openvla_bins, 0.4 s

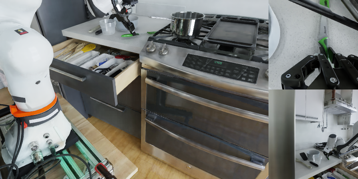R -7 -349 1059, 46 55 70, 47 51 -72, 17. Camera 369, -2 -81 -59

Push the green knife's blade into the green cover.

136 126 131 128 127 127 0
